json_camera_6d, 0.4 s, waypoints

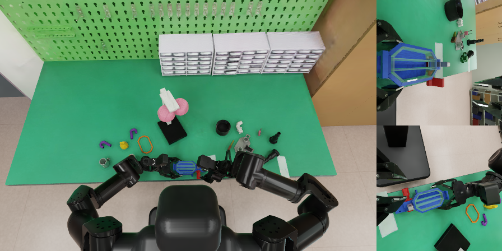R 75 233 1113, -51 27 82, 22 -87 43, 30. L -42 235 1247, 87 20 45, 2 89 -45, 72. Camera 1248, 0 -45 -89
{"right": {"position": [0.075, 0.233, 1.113], "rotation": [-0.832, -0.402, -0.383, 0.223, -0.874, 0.432], "gripper": 0.030}, "left": {"position": [-0.042, 0.235, 1.247], "rotation": [0.492, -0.399, -0.773, 0.023, 0.894, -0.447], "gripper": 0.072}}

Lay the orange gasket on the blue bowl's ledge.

{"right": {"position": [0.088, 0.228, 1.152], "rotation": [-0.810, -0.360, -0.462, 0.140, -0.885, 0.444], "gripper": 0.038}, "left": {"position": [-0.073, 0.228, 1.232], "rotation": [0.495, -0.404, -0.769, 0.033, 0.893, -0.448], "gripper": 0.072}}
